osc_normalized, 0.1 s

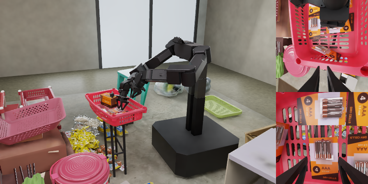R 570 44 46, 27 19 -94, 17 -97 -15, 59. L 523 178 182, 42 -26 -87, -91 -18 -38, 13. Camera 1013 1695 797, -31 -89 -34, -94 33 0

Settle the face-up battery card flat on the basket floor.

[-0.005, -0.033, 0.071, 0.105, -0.028, -0.022, -0.20, 0.030, -0.001, -0.017, -0.021, 0.039, 0.101, 0.72]
